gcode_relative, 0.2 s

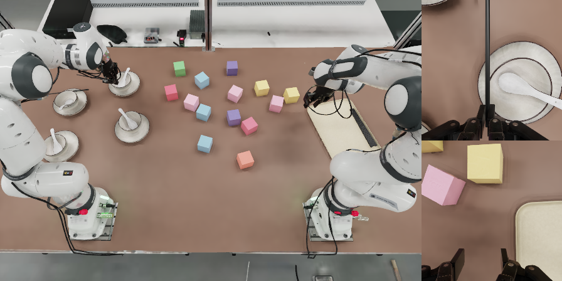R 455 -503 134, -3 17 -99, 19 -97 -17, 50. L 611 493 124, 7 -3 -100, 97 -22 7, 5. Camera -242 -7 1119, 45 0 -89, 0 -100 0

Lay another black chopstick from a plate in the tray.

T1 G91 G1 X3.0 Y14.7 Z1.0 A0.5 B0.1 C-0.2 S50.2
T2 G91 G1 X-5.6 Y-19.7 Z-0.4 A-0.3 B-0.9 C-2.7 S0.1
